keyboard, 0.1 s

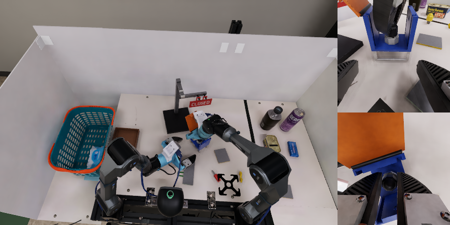R 165 876 460, -7 96 26, 96 0 28, 23. L 98 912 414, 78 34 53, 56 0 -83, 96. Camera 952, 1 82 57, 100 -1 0

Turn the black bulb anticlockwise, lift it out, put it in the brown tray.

R> f1 w1 q1 x23
